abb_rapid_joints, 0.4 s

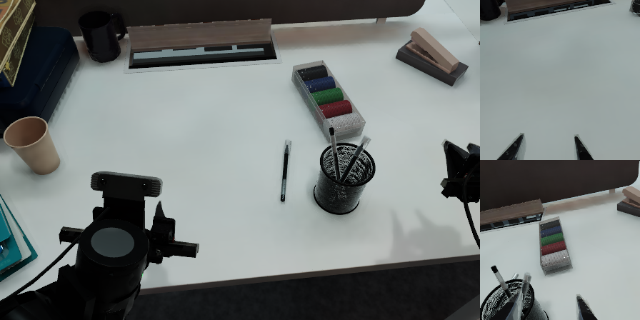R joints -8 23 22 -12 -13 10, 261 -297 208, 97 10 -24, 4 -97 -24, 37. L joints -51 59 23 9 -37 -11, 273 132 131, 91 -16 -39, -21 -97 -10, 32. Camera -31 35 605, 61 -8 -79, -12 -99 0
T_ROB_R: MoveAbsJ [-7.7,23.5,22.3,-11.9,-13.5,9.9], vmax, fine, tool0;
T_ROB_R: g_MoveTo 36.8;
T_ROB_L: MoveAbsJ [-50.9,58.7,22.8,9.2,-37.4,-10.9], vmax, fine, tool0;
T_ROB_L: g_MoveTo 32.4;

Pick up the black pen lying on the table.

T_ROB_R: MoveAbsJ [-8.8,28.6,29.4,-16.0,-19.5,12.7], vmax, fine, tool0;
T_ROB_R: g_MoveTo 35.9;
T_ROB_L: MoveAbsJ [-54.9,71.6,32.0,9.3,-36.5,-14.3], vmax, fine, tool0;
T_ROB_L: g_MoveTo 31.9;
